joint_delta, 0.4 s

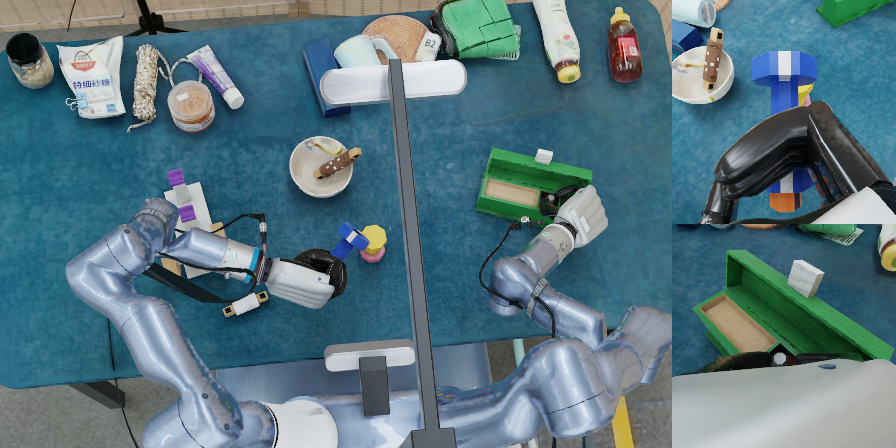R joints 19 -107 48 -97 -24 94 -38, 408 -368 66, 70 32 -64, 42 -91 1, 21, tips -6 97 114, -22 112 142, -25 79 89, -39 79 74, -58 82 68. L joints -65 -86 9 -56 146 83 50, 305 36 126, 56 -51 -65, -73 -68 -10, 24, tips 3 97 119, 24 117 143, 24 77 86, 39 75 74, 56 75 66. Camera -133 70 1474, 35 -3 -94, -8 -100 0

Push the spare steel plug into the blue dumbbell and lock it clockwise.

R498501497500500495500479t501502497i500496498m500500500 L500500500500500500500476t500500500i500499500m500500500
